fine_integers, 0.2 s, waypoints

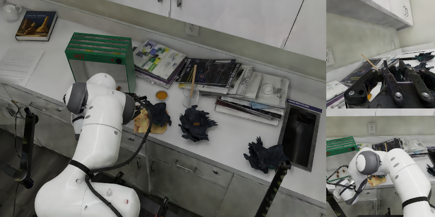R 572 191 141, 61 -76 23, -73 -65 -20, 32. Camera -135 -285 1227, 52 28 -80, 47 -88 0
57210,19052,14059,14321,-8761,20000,3187

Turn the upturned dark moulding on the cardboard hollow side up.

56587,19488,12127,15441,-9280,19261,25
